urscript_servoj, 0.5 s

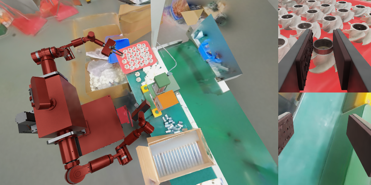R joints 145 -88 -106 -67 47 95 -91, 485 -82 82, 20 58 -79, 84 31 45, 50. L joints -87 -55 85 -81 -113 54 88, 501 444 37, 69 -69 -25, -71 -71 0, 19. Camera 376 -332 1241, 11 28 -95, 93 -37 0
servoj([2.5291, -1.5369, -1.8522, -1.1759, 0.8205, 1.6502, -1.5932]) # right
rq_move(120) # right
servoj([-1.5225, -0.9533, 1.4798, -1.4185, -1.9760, 0.9394, 1.5374]) # left
rq_move(204) # left

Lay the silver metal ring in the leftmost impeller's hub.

rq_move(119) # right
rq_move(163) # left
